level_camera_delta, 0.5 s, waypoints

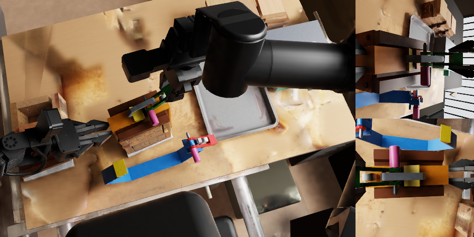R -19 711 298, -26 96 -11, -40 -1 92, 26. L -176 788 226, 80 49 35, 40 0 -91, 15. Camera 932, 0 95 31, 100 0 0

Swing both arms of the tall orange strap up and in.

R508522503482500538474 L500500500500500500499
